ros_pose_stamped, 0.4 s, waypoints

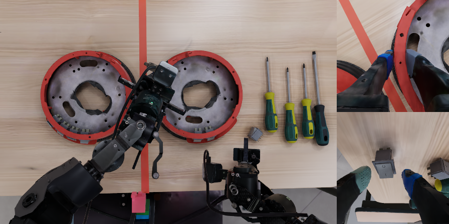R 147 -266 37, -2 -34 -94, 100 -5 0, 42. L 381 -49 65, 61 -25 -75, -48 -87 -9, 13. Camera 296 -39 808, 0 -4 -100, -2 -100 4
right_pose: {position: {x: 0.1474, y: -0.2658, z: 0.0368}, orientation: {x: 0.713, y: 0.680, z: -0.125, w: 0.118}}
right_gripper: {position: 0.0423}
left_pose: {position: {x: 0.3815, y: -0.0495, z: 0.0652}, orientation: {x: 0.903, y: -0.248, z: 0.349, w: 0.043}}
left_gripper: {position: 0.0132}

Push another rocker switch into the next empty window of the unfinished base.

right_pose: {position: {x: 0.1475, y: -0.2654, z: 0.0324}, orientation: {x: 0.713, y: 0.680, z: -0.124, w: 0.118}}
right_gripper: {position: 0.0000}
left_pose: {position: {x: 0.3738, y: -0.0488, z: 0.0575}, orientation: {x: 0.908, y: -0.249, z: 0.335, w: 0.043}}
left_gripper: {position: 0.0000}
